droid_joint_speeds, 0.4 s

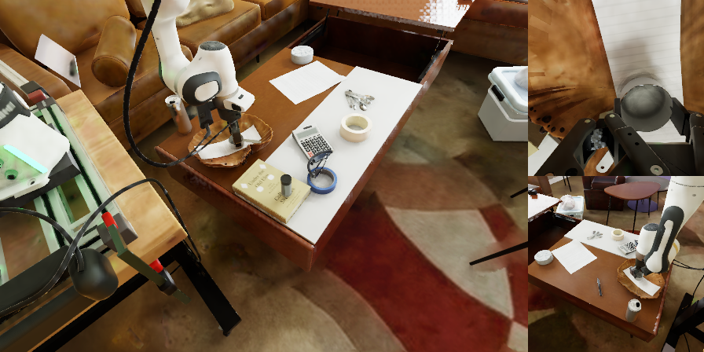R joints 7 74 -1 -109 7 183 24, 479 37 33, 0 0 -100, 43 90 0, 55. Camera 149 -591 699, 35 51 -79, 76 -65 -9

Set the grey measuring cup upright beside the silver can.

[0.01, -0.33, 0.01, -0.32, -0.01, -0.02, -0.02, 0.82]
